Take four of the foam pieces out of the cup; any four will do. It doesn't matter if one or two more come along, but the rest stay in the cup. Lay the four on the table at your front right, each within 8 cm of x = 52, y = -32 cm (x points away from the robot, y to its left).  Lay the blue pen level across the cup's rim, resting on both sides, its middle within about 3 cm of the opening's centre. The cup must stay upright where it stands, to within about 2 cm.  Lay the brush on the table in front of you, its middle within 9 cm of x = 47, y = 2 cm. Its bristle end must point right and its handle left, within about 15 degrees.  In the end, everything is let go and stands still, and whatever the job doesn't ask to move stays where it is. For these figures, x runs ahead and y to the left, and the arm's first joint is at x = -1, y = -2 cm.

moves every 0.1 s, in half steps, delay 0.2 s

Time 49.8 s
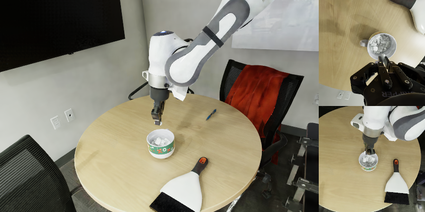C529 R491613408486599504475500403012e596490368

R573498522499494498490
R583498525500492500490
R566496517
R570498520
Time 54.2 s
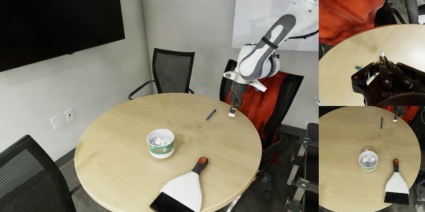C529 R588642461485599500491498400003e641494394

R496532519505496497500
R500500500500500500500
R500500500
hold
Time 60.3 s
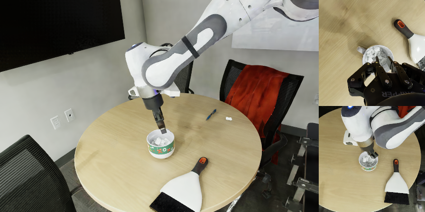C529 R495620404520598498513496401029e586506368

R492518498
R491516496
R492512495
R494506499
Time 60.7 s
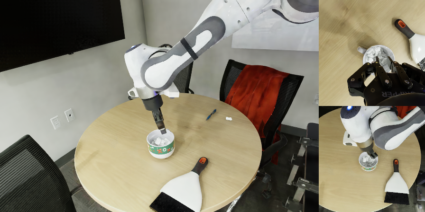C529 R495621404521598499512496401029e585507368

hold
hold
R503496501
R502498496
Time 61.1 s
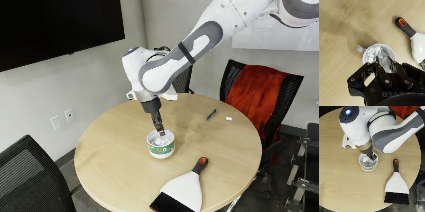C529 R494623404522598500512497401029e583509367

R504498495
R504498495
R504498495
R503498498
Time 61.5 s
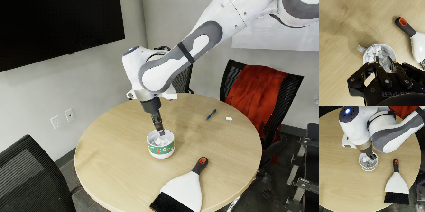C529 R493623404522598499511497401029e583509367

R503498498
R503498498
R520518501501496487500
R535538506503494475500
R531556508504492473500
R513570513506492480500
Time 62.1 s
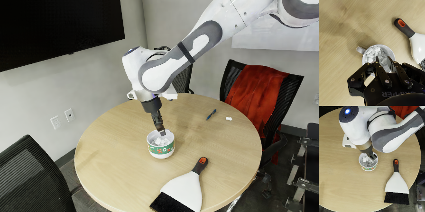C529 R496623403525597498511495401029e583510367

R496576517507492488500
R489570516506494494500
R486552519506494498500
R489542519506494498500
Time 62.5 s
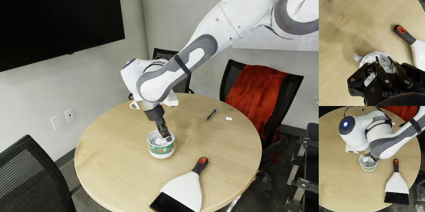C529 R500631402534594498512494401029e580517366

R491536515506494498500
R491526515506494498500
R491528513506494498500
R491528513507494500500
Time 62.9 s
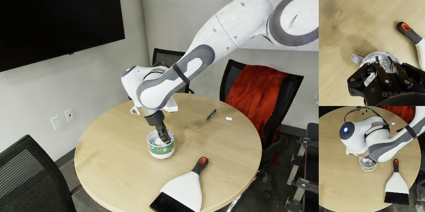C529 R500637403535594498512494401029e579522366

R493528512507494500500
R493530512506494501500
R493532512506494501500
R491534513506494501500
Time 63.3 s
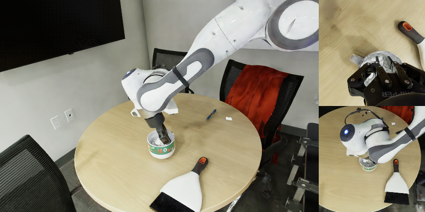C529 R500639403535594498512494401029e578524366

R491532513506494501500
R489530512507494503500
R487526513507494503500
R487522513507494503500
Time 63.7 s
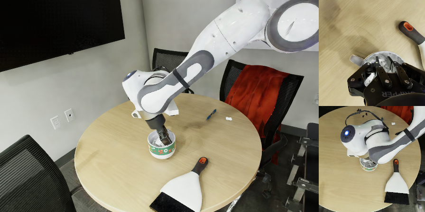C529 R501640403536593498512493401029e578524366

R486522511507494503500
R486522511507494503500
R489520509507496503500
R494518506
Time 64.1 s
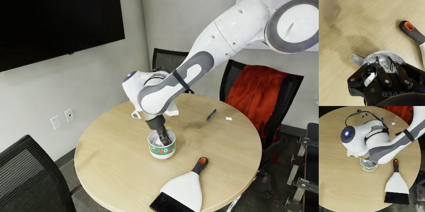C529 R500641403535594499513494401029e578525366

R497518502
R498516501
R499516498
R499516498
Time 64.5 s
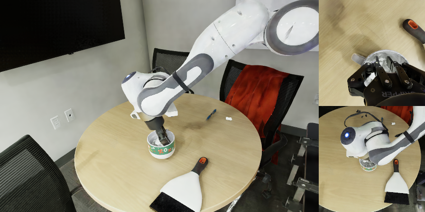C529 R499641405535594502514496401029e577526365

R499516498
R499516498
R499516498
R499516498
R499516498
R499516498
R499516498500500500471
R499516498500500500471
R499514498500500500473
R499510498498500501483
R504510500498502501494
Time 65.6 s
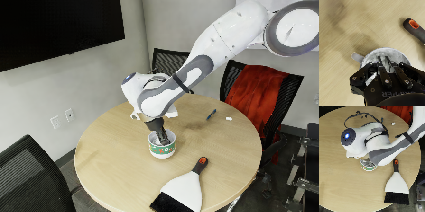C529 R499642404535594502515497401011e577527365

R500500500500500500500
R500500500
hold
hold
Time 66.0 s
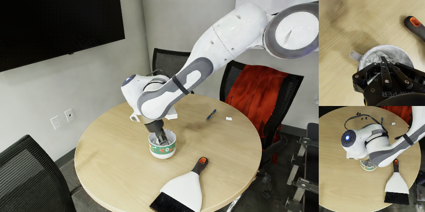C529 R498644404534594502515497401000e577528365

hold
R504482500
R509462499
R506438498
R505414497
R494386494498500508500
R485362491498500515500
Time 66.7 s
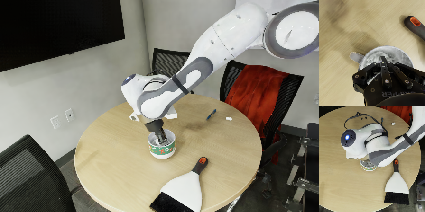C529 R498643404534594502515497401000e577527365

R481364489495502529500
R483378485491502541500
R494396483490502547500
R504408481489502550500
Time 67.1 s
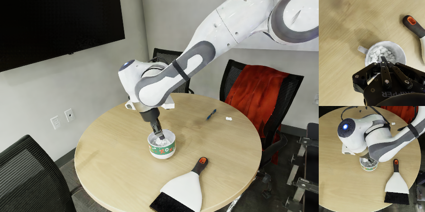C529 R492631406524597504516500401000e580518365

R508412476489502550500
R509412473489502550500
R517426470491500534500
R524440470495498518500
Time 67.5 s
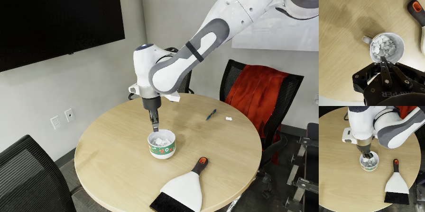C529 R486622408498600501514501401000e588504370

R526454469497498507500
R518460469
R513462473
R512462478
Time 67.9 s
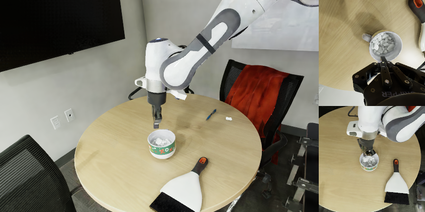C529 R487618407488599499514501401000e594498372

R513464482
R512472490
R510482494
R505494497
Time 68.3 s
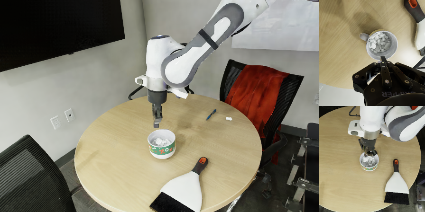C529 R488615404487599498514500401000e595495371

hold
R496506500
R494506502
R492504503
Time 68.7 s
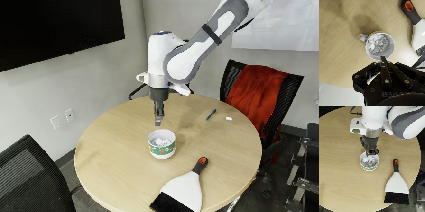C529 R489613404487599498514500401000e596492370

R492504503
R492504503
R492504503
R492504503
R493504504
R493504504
R495502503
R497502502
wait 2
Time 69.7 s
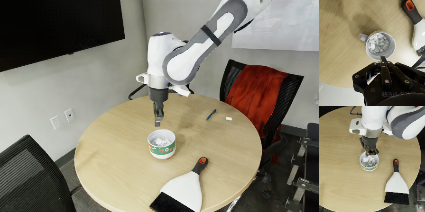C529 R489614404487599498514500401000e596493370

hold
hold
hold
R498506501499516498526
R497512502498530494526
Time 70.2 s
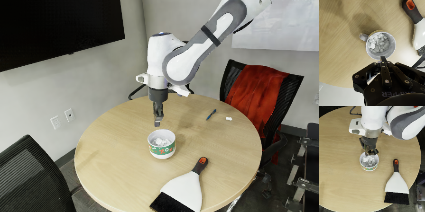C529 R489614404487599498514500401000e596493370

R496518505499544491523
R494524506500552488513
R494526506499554487500
R497524507499556484500
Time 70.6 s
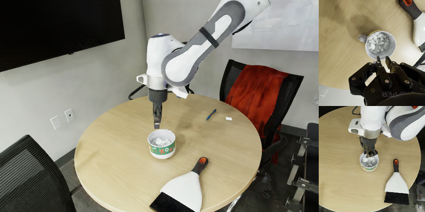C529 R488615404487599498502498400024e595494370

R500516507499542487500
R501514509499540487500
R501514509499540487500
R504512510499538487500
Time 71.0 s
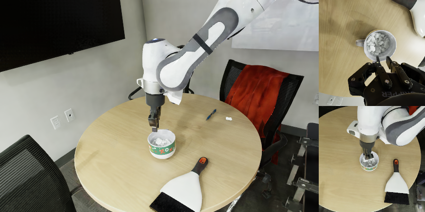C529 R486618404491600499479497402026e591497368

R503516508500540486500
R503516508500542486500
R502514506500538486500
R503510505501526490500
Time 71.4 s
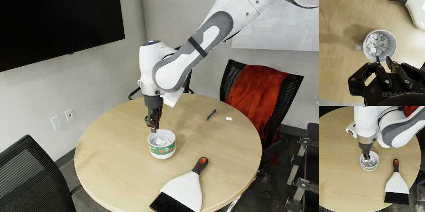C529 R486620405494600499463497407026e588500367

R505506504502518492500
R508502505500512493500
R510500505500508493500
R509498504500508493500
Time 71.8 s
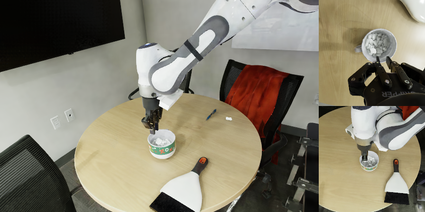C529 R485622406496600499453498412026e586502366

R511498502502506492500
R508500502501506494500
R504500500
hold
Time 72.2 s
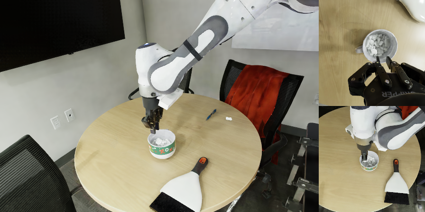C529 R486622406498600499451498413026e586502366

hold
hold
hold
hold
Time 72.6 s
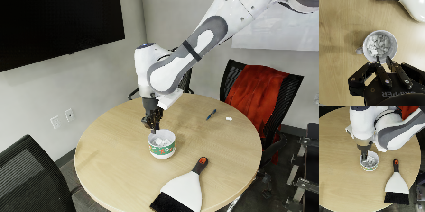C529 R486622406499600500449499414026e585502365

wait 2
R505500504511498502506
R509502511522498505506
R512502516531498508500
R519500514537498510500
R520494506530498507500
R525488505530498507500
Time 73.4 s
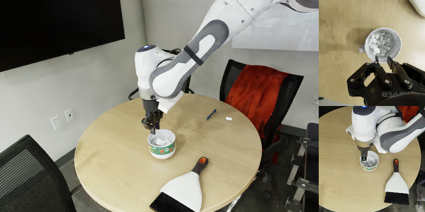C529 R486624408498600508449506414032e584502363

R527486509533498510500
R526486507527498509500
R524488497516496506500
R521488492508496505500
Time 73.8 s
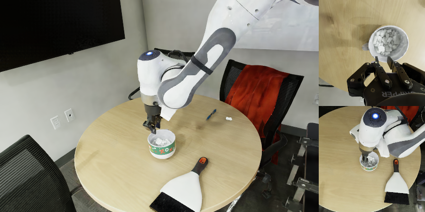C529 R487624411495597523448517416032e583499358

R515486493505496504500
R513488494503496505500
R512490492503496505500
R515494490
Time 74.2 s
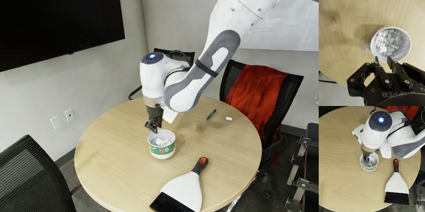C529 R488624411494596527448520417032e583497356

R515498490
R512502492
R507504496
hold
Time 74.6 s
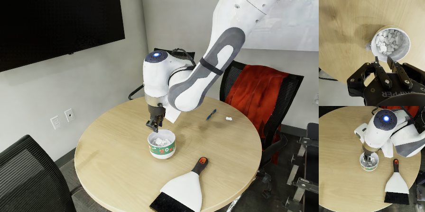C529 R489622411492596528449521417032e584495355

R497504502
R495502503
R495502503
R495502503
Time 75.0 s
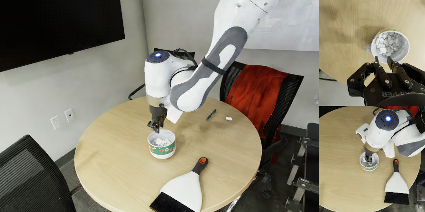C529 R490622410492596528449520416032e584495355

R495502503
R495502503
R495502503
R495502503
R492524505501498502500
R490548506503496505500
R489562505503494505500
R492572503502496503500
R492554503
R489544502
R488536503
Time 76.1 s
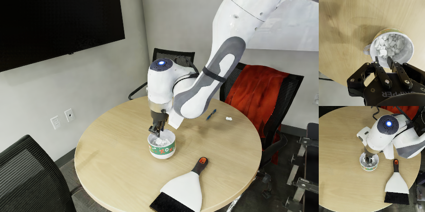C529 R490629410490595528450520416032e583498356

R489532502
R491526501
R491526501
R491524501
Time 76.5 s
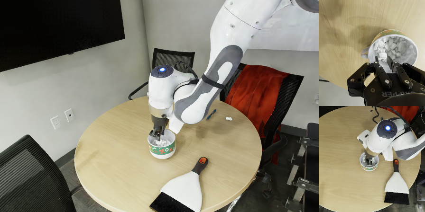C529 R490634410490595528450520416032e581501357

R491526501
R493526500
R493528500
R493522500
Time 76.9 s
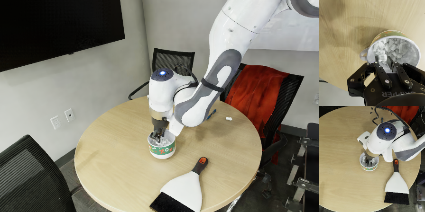C529 R490637410490595528450520416032e580503357

R491516501
R491512501
R492508503
R494508502
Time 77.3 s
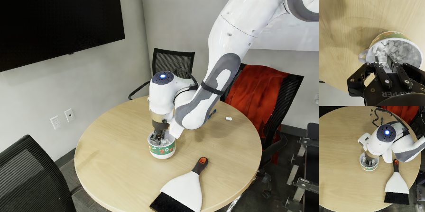C529 R490639410490595528450520416032e580505357

R494508502
R494508499
R494506499
R497504499
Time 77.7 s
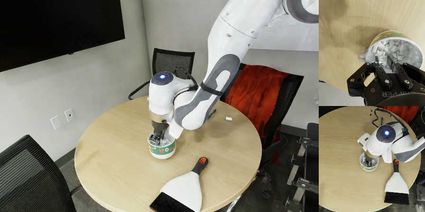C529 R489639411490595529450520416032e579505357

hold
hold
hold
hold
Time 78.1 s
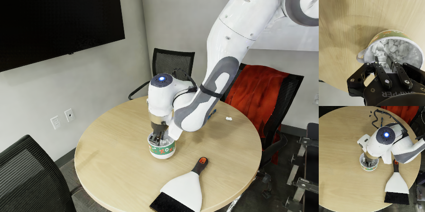C529 R488640410489595529450521416032e579507357

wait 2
R502506499
R502512499
R503516498
R502520499
R502522499
R501522502
R503522501
R503522501
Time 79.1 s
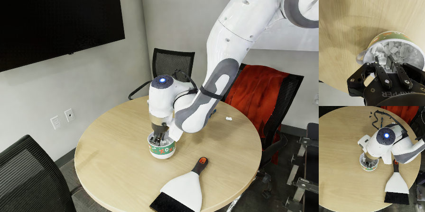C529 R489642410489595529450520416031e578507357

R503522501
R502522499
R502522499
R502520499
R503520498
R503520498
R503520498
R503520498
R503520498
R503520498
R503520498
R505508497
R508496495
R510496496492502488500
R511496495487502475500
R511502495487502475500
R505508497486502483500
R502506499489500490500
R505510497491500494500
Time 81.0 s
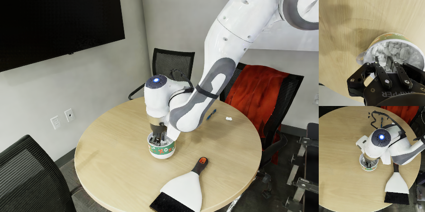C529 R489642410496596528451523416031e578509357

R506514494490498495500
R507516493490498495500
R509516492490498495500
R509516492491500494500
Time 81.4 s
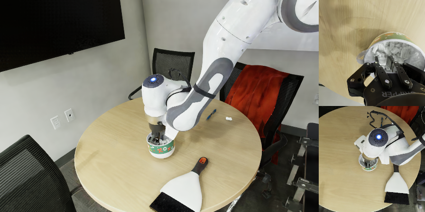C529 R489642411497596528451523416031e578510358

R509516492491500494500
R509516492491500494500
R511516491491500494500
R511516491490500495500
R511516491490500495500
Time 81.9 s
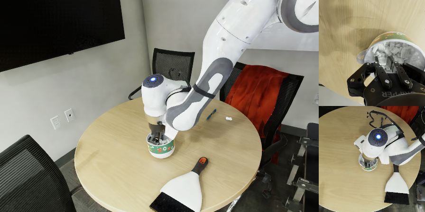C529 R489642411498596528451523416031e578510358

R511516491490500495500
R511516491491500494500
R510516489491498494500
R510516489491498494500
R510516489491498494500
R511508491491498494500
R511500491491500494500
R510492489491500494500
R510484489491500494500
R510484489491500494500
R510484489492498495500
R510484489492498495500
R510484489491498496500
R510484489491498496500
R510484489491498496500
R509484492492500495500
R507484493495500496500
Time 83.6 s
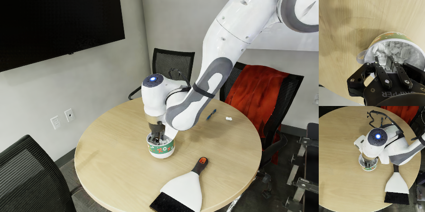C529 R489642411498596527451522416031e578510358

R507486496
R502490496
R503494498
R503498498
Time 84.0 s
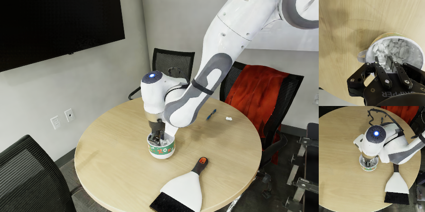C529 R489640410499597524451521415031e579509359

R504502500
R504502500
hold
hold
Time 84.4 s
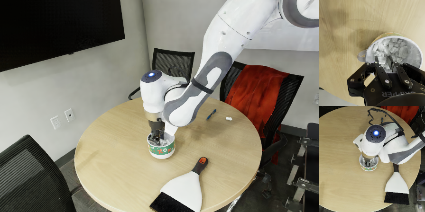C529 R490640410500597524452521415031e579508359

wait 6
R498506501505506504500
R497510502509512506500
R497514502509510506500
R493518500508506505500
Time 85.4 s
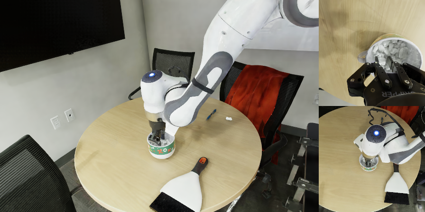C529 R490640410500597524451521416031e579508359

R490516499505504504500
R489516502505502504500
R488516503505502504500
R488516503505500504500
